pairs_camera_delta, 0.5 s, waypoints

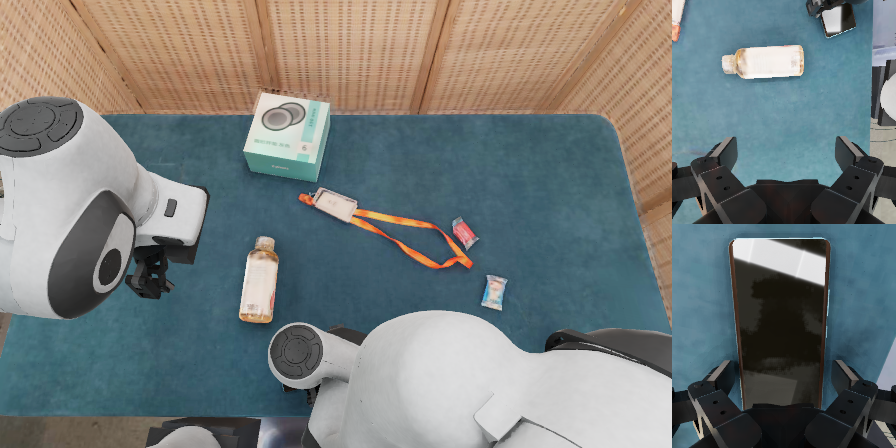R -53 287 850, -1 37 93, 24 90 -36, 85. L -241 48 631, -2 39 92, -11 92 -39, 85. Camera 908, 0 -37 -93

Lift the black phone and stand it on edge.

R: position x=-4 y=+0 z=-1 rotation rx=+0.3 ry=-0.1 rz=-0.1
